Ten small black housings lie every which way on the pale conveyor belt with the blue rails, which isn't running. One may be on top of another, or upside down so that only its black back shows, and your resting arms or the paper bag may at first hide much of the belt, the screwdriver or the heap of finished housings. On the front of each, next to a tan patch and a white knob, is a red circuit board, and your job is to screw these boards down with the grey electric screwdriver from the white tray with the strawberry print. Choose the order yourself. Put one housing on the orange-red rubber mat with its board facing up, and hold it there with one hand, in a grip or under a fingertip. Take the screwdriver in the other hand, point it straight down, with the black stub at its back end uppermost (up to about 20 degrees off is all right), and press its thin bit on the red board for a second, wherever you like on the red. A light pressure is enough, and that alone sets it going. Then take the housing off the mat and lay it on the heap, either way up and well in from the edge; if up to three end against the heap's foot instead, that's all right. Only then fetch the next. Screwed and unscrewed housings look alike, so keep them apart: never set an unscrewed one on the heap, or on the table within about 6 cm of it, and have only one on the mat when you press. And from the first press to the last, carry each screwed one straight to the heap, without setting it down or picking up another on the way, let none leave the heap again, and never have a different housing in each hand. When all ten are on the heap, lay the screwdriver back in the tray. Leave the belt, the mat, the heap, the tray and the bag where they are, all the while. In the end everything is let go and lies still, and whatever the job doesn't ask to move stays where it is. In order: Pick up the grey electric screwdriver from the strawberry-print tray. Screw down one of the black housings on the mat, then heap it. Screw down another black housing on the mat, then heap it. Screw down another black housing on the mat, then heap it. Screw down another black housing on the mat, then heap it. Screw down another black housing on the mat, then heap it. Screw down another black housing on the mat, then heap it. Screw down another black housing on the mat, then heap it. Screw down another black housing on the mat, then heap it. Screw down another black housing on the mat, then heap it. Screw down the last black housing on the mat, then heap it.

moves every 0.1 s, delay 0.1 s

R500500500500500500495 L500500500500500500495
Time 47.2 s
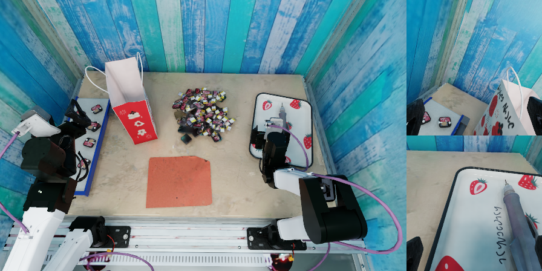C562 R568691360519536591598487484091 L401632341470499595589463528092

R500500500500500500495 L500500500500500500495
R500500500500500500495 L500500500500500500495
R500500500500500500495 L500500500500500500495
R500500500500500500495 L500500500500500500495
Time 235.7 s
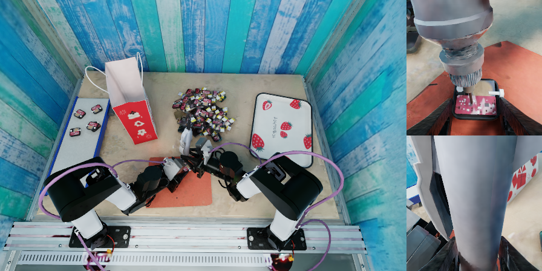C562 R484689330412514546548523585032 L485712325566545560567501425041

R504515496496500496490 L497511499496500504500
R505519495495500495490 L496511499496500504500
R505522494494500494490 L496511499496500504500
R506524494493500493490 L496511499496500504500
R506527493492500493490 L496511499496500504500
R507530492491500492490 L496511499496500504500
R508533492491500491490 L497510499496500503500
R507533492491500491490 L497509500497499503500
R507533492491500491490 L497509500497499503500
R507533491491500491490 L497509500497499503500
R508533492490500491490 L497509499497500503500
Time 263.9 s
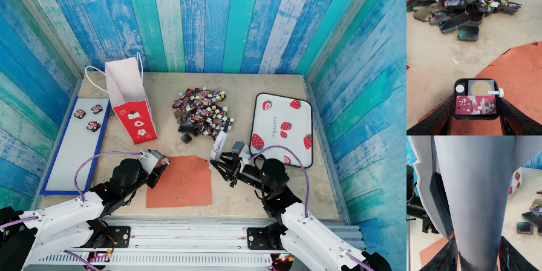C562 R510667317413511548550522584032 L466700326552554566578501437041

R495493508504501503490 L544459514513507486500
R489485516508502506490 L549461512513509486500
R486480521511503508490 L551466511512510487500
R480484526510504508490 L548471509511509487500
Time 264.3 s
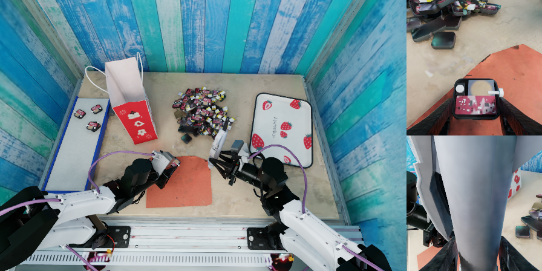C562 R508667320413509549550521584032 L476702325558553562572501431041

R475488528510504508490 L544473509511508487500
R480489523509503507490 L536470510511507487500
R481499520506503506490 L528474509510505488500
R480505517503503504490 L521477509510503488500
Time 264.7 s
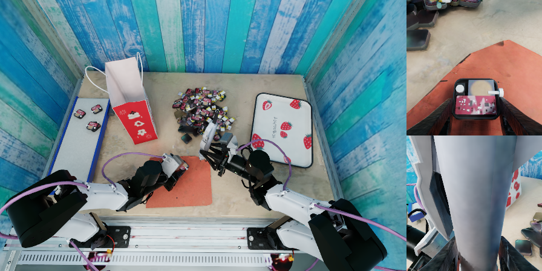C562 R501668327413505550550519585032 L482708324562554557568501426041

R478510515501502503490 L519481507509503489500
R480516512499502501490 L514488506507502491500
R484517509498502500490 L511490504507502492500
R485517507498502500490 L509491504506501493500
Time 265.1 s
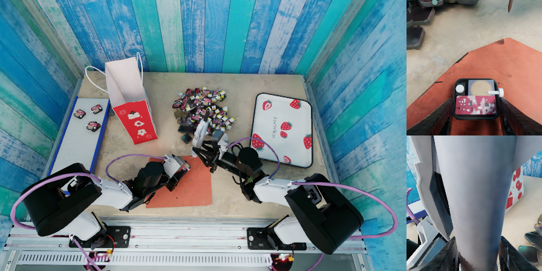C562 R495674331413506549549520585032 L483711325563553557567501426041

R486516505498501499490 L509490505506501493500
R491511503 L508490504504501494500
R492510501 L506494503503501496500
R493509500499502500490 L503497501502500497500
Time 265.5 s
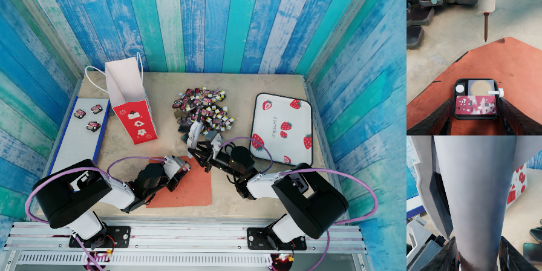C562 R491678333413509548549521585032 L484712325564550559567501426041

R492511499 L502500501
R493511499498501499490 L501503500500500499500
R494510499 L500505500
R494511499 L499508500
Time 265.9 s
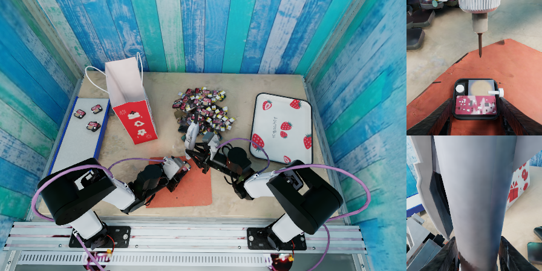C562 R489680332413510548549522585032 L484712325565547560567501426041

R493512498498501499490 L498510499498500502500
R495510499 L499510498497500502500
R497507499 L499510498497500503500
R498506500 L499510498497500503500
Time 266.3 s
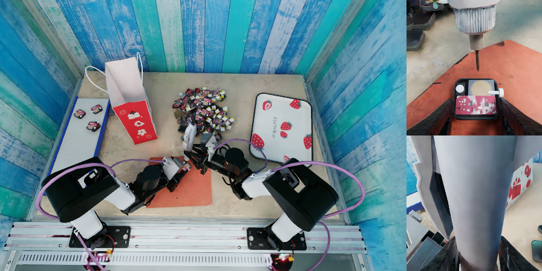C562 R487682332412511547548522585032 L484712325566546560567501426041

R499507500 L498510498497500503500
R499507500 L498510498496500503500
R499506500 L498510498496500503500
R499507500 L499510497496500503500
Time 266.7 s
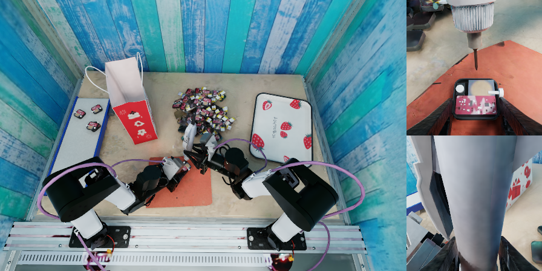C562 R487681332412511547548522585032 L484712325566545560567501426041

R499507499 L499510497496500503500
R499507499 L498510498496500503500
R499507499 L498510498496500503500
R499507499 L498510498496500503500
R499507499 L499510497496500503500
R499506499 L499510497496500503500
R500503500 L498510498496500503500
L498510498496500503500
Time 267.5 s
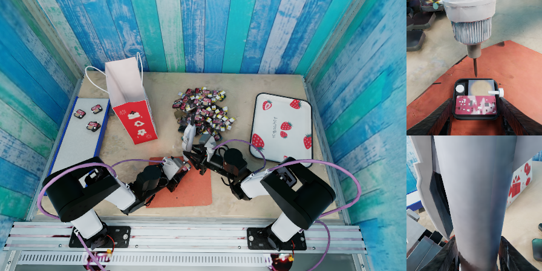C562 R487683332413512548549523584032 L484712325566545560567501426041

L498510498496500503500
L498511497496500503500
R497506496500499500490 L499510498496500503500
R492512492500497499490 L498510498496500503500
R492517492499497499490 L498510497496500503500
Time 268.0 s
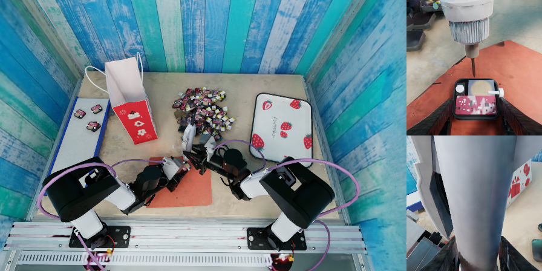C562 R486684332413511548549523584032 L484712325566545560567501426041

R495518495 L498510498496500503500
R500516497498499498490 L498510498496500503500
R503514497497500497490 L498510498496500503500
R504515495496500496490 L498510498496500503500
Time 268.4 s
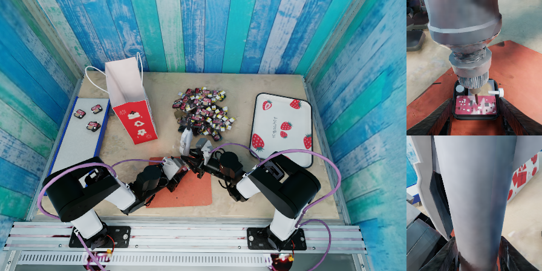C562 R484689330412514546548524585032 L484712325566545560567501426041

R505518494495500495490 L498510497496500503500
R505521494494500494490 L498510498496500503500
R506524493493500494490 L498510498496500503500
R507527492493500493490 L498510498496500503500
R507529492492500492490 L498510497496500503500
R507532491491500491490 L499510498496500503500
R508532491491500491490 L498510498496500503500
R508532491491500491490 L498510498496500503500
R508531491491500491490 L499510498496500503500
R508531491491500491490 L499510498496500503500
R507531491491500491490 L498510498496500503500
R507532491491500491490 L498510498496500503500
R508531491491500491490 L499510498496500503500
R508531491491500491490 L499510498496500503500
R507531491491500491490 L498510498496500503500
R507531491491500491490 L498510498496500503500
R508532491491500491490 L499510498496500503500
R508531491491500491490 L498510498496500503500
R507531491491500491490 L498510498496500503500
R508532491491500491490 L499510498496500503500
R508531491491500491490 L499510498496500503500
R508531491491500491490 L498510498496500503500
R508531491491500491490 L498510498496500503500
R507531491491500491490 L498510498496500503500
R507531491491500491490 L498510498496500503500
R508531491491500491490 L498510498496500503500
R508531491491500492490 L499509498497500503500
R507531491491500492490 L499508498497500503500
R507531491491500492490 L499508498497500503500
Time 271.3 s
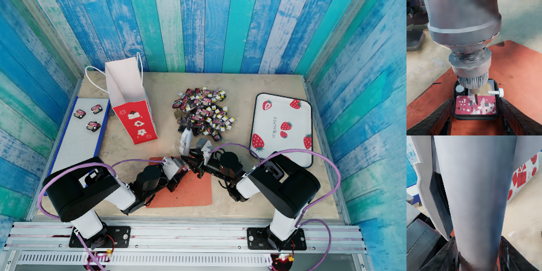C562 R484689330412513546548524585032 L484712325566545560567501426041

R507531492491500491490 L499508498497500503500
R507531491491499491490 L499509498497500503500
R505516496495500495490 L499508498497500503500
R504502500498501499490 L499508498497500503500
R502490503501501503490 L499509498497500503500
R503475506505502506490 L499508498497500503500
R504461509509503509490 L499509498497500503500
R504454510510503510490 L499508498497500503500
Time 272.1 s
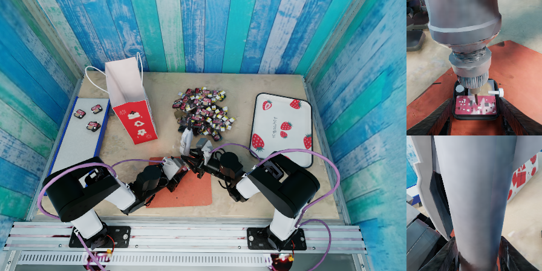C562 R484689330412513546548524584032 L484712325566545560567501426041

R510450508510503509490 L499509498497500503500
R516449507509503508490 L499509499497500503500
R525458500505503504490 L499499496494501506500
R531475490499501500490 L500490493491503509500
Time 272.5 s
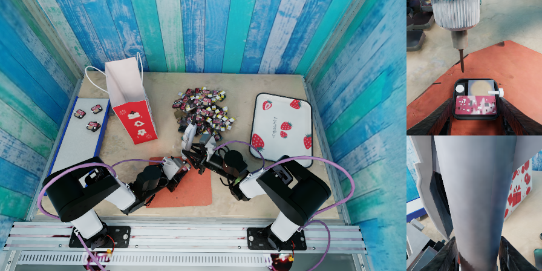C562 R487678332413503550549521584032 L484712325566546560567501426041

R531494480494498496490 L499476497491501509500
R528505475491496494490 L499464502494498505500
R523509474490495493490 L503454509499496501500
R521508472491494494490 L509449521502493498500
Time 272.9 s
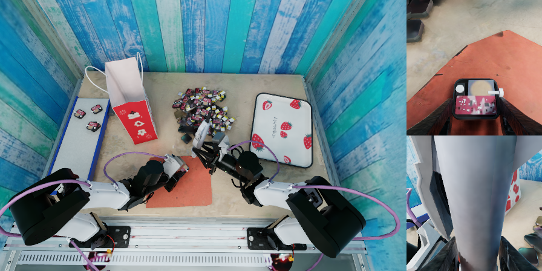C562 R496671329415504552552521583032 L482709323560559554567501426041

R522507472492494495490 L512446530504490496500
R521508473492494495490 L513445535506488495500
R519507476493495495490 L515444540507486493500
R516505479495495496490 L516445544508485493500
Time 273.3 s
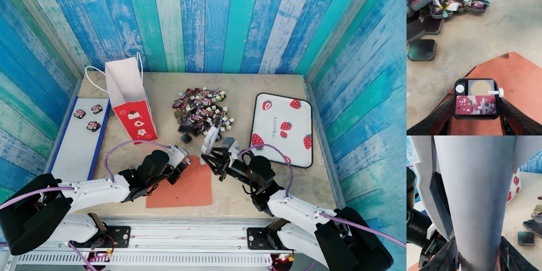C562 R503670323414508551551524583032 L485701329554562556571502430041

R514504480496496497490 L517446546508484492500
R511505483497496497490 L518452548507484493500
R508505486498496497490 L517455549507484493500
R507504489499496497490 L517456550507484493500
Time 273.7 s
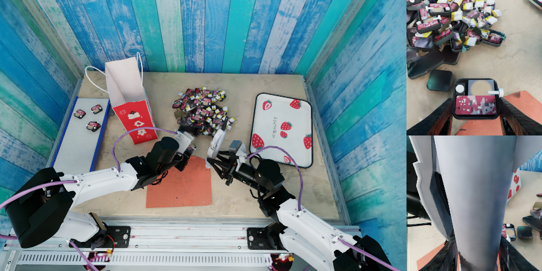C562 R507667319414508551551524583032 L490693339548561563579503438041

R506506490499497497490 L517457551508484493500
R506505489499496497490 L518459552508485493500
R505505488500496497490 L518461551508485493500
R505505489500496497490 L518464551509486492500
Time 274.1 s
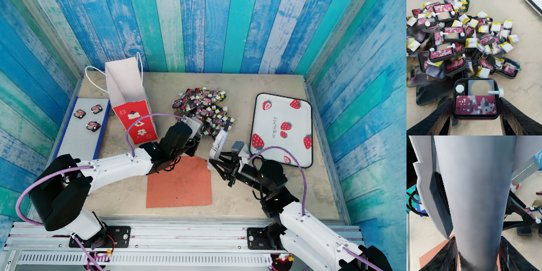C562 R509667318414509550551525582032 L496689352540561569585504448041

R505505488499496497490 L519465551509487492500
R505505489499496498490 L517466547509488491500
R505504489500497498490 L517470545510489490500
R506503489500497498490 L517474543511490489500
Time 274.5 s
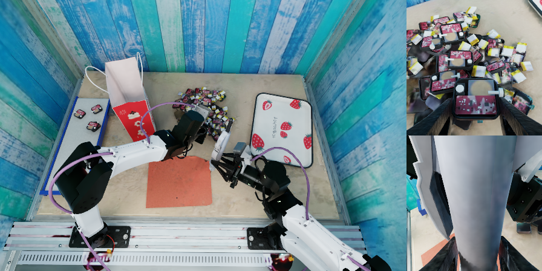C562 R511667317414510550551525582032 L502688364534560573589504456041

R506503489501497497490 L513485534510492491500
R506502490501497497490 L509490527510494491500
R504504490501497497490 L507487521511495490500
R503505491500497497490 L507479520512496489500
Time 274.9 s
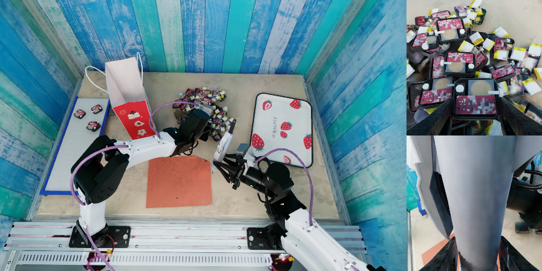C562 R512665315414509551551524582032 L504696369530561573591505459041

R502505492500496498490 L506479518511496490500
R501505493500496498490 L504482516510496491500
R501505493500497498490 L503485515509496492500
R500505493500497498490 L502485514509496493500
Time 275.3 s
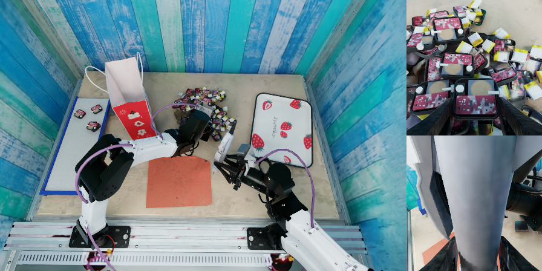C562 R513665315414509551551524582032 L505698370531560574591504459041

R500505493500497498490 L502484514509496493500
R500504493500497498490 L502483514509496492500
R501503494501497498490 L502484514508496493500
R501503494501497498490 L502485514508496493500
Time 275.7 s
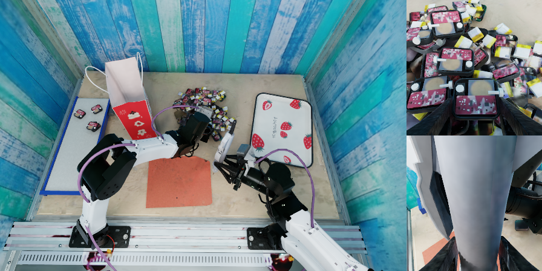C562 R513666315414510551552524582032 L505700370530559574591504459041

R500503494501497499490 L501485513507496494500
R500502493501497499490 L501485513507496494500
R500502493501497499490 L501485512507496494500
R500502493501497499490 L501485512507496494500
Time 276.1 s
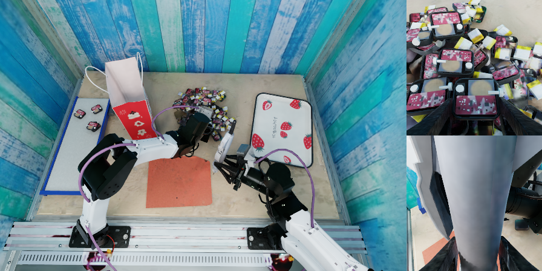C562 R513666315414510551552524582032 L505700371531559575591504459041

R501502494501497499490 L500485512507496494500
R501502494501497499490 L500485512507497494500
R500503494501497499490 L500485511507497494500
R500504495500497498490 L500485511506497494500
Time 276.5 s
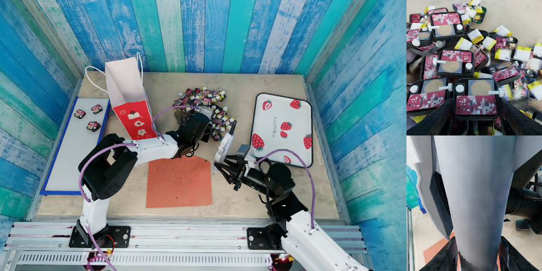C562 R513666314414510550551524583032 L505700371531558575591504460041

R500504495500497498490 L500485511506497495500
R500503496 L500485511506497495500
R500502496 L500485511506497495500
R501501496 L500485511506496495500
